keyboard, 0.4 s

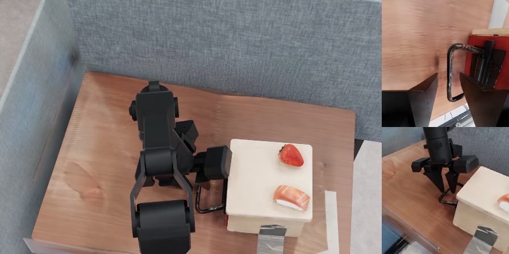R 14 1070 513, 41 90 -13, 90 -43 -11, 34. Camera 1107, 0 86 52, 100 0 0

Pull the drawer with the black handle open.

> w1 x21
